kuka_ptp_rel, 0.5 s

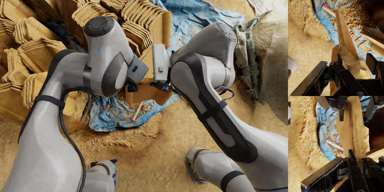R joints -5 -30 21 -129 39 106 99, 389 -41 428, 3 49 -87, 100 -7 -1, 9. L joints -10 -19 -17 -116 -15 102 67, 398 38 432, 1 -16 -99, 100 0 1, 48. Camera 148 30 1015, 30 -4 -95, -13 -99 0

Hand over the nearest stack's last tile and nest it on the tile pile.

R: PTP_REL {A1 0.06, A2 0.02, A3 0.02, A4 -0.03, A5 -0.02, A6 0.09, A7 0.03}
R: GRIP(0.0)
L: PTP_REL {A1 0.13, A2 0.02, A3 -0.05, A4 0.60, A5 0.01, A6 -0.59, A7 -0.11}
L: GRIP(48.3)
